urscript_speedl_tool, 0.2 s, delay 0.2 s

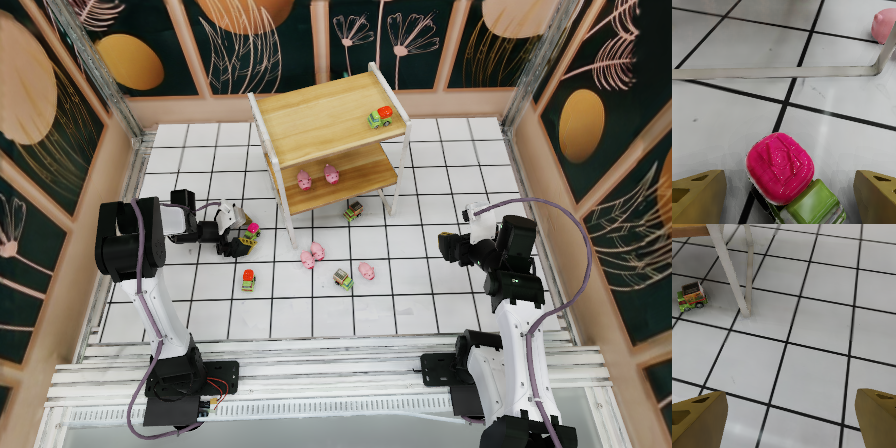R 272 792 445, -24 57 79, 96 0 29, 65. L -230 950 536, 84 48 25, 30 -3 -95, 64. Camera 967, 0 86 51, 100 0 0

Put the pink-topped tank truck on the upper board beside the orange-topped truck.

speedl(in_tool([0.000, 0.000, 0.000, 0.00, 0.00, 0.00]), a=5) # right
rq_move(76) # right
speedl(in_tool([0.038, -0.002, -0.017, 0.53, 0.01, -0.31]), a=5) # left
rq_move(76) # left
